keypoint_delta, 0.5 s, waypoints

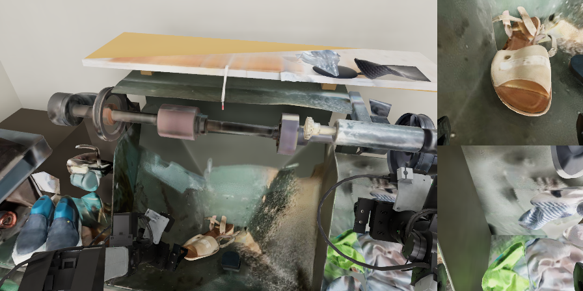R 341 463 370, 14 56 82, 99 1 -17, 98. L -133 733 458, 49 66 57, 84 -19 -51, 98. Camera 776, 0 62 78, 100 -1 0

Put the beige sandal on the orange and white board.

L534571519511483497521483511
